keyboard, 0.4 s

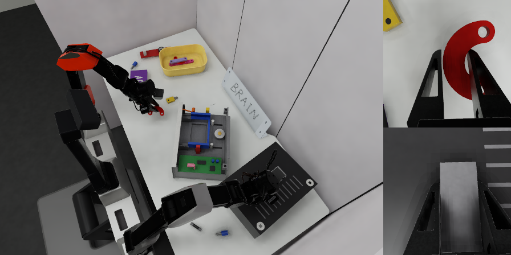R 293 1014 354, 61 62 50, 61 5 -79, 30. L -168 1085 742, 52 85 7, -2 10 -99, 22. Camera 1157, 0 86 51, 100 0 0

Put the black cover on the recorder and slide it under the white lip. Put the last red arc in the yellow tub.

R> a22 r16 w32 i1 q5 x30 L> d13 r13 w45 q2 j1 x11
